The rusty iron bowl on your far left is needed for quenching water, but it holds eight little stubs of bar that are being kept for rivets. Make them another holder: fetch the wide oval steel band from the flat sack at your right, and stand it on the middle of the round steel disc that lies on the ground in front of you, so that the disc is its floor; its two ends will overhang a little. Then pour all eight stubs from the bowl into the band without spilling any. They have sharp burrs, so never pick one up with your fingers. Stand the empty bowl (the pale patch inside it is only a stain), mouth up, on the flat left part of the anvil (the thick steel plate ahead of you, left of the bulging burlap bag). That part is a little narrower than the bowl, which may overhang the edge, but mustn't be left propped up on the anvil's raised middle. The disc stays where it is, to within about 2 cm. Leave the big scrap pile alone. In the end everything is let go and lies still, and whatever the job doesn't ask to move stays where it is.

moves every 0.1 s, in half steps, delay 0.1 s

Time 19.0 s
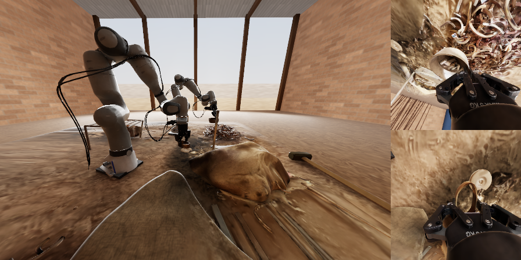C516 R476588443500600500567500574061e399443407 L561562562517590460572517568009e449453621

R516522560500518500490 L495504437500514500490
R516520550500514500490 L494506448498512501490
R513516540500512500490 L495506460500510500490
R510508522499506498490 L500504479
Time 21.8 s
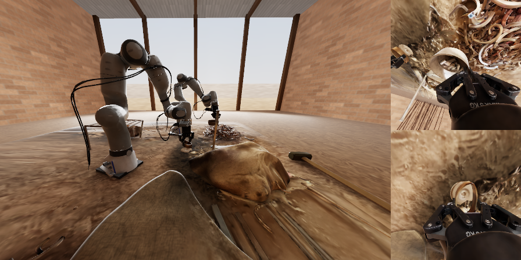C516 R481598463500600500581500558061e416449416 L558564541510590457582516555009e460451617

R497512503
R497512503
R497512503
R497512503
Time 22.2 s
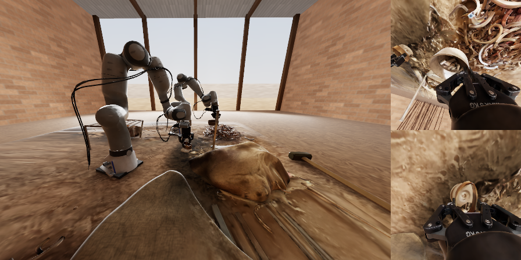C516 R480600463500600500581500558061e418450417 L558564541510590457582516555009e460451617

R499512502
R498514501
R500510500
R500510500
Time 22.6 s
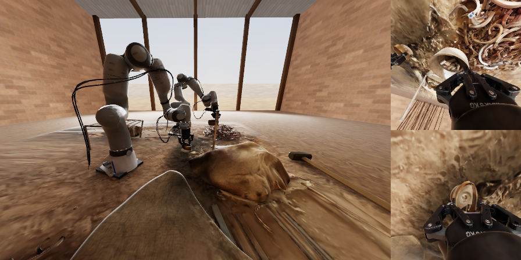C516 R480602464500600500581500558061e419451417 L558564541510590457582516555009e460451617

R500510500
R500510500
R501512502
R502512501
